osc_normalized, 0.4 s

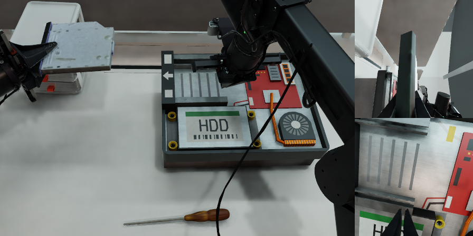R 450 -109 162, 20 15 -97, 20 -97 -11, 3. L 495 239 205, 71 -71 0, 2 2 100, 16. Camera -11 -3 701, 57 -1 -82, 0 -100 2

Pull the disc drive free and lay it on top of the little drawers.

[-0.434, 0.022, 0.029, 0.250, 0.215, -0.624, 0.67, 0.289, 0.383, 0.134, -0.037, 0.029, -0.040, 1.00]
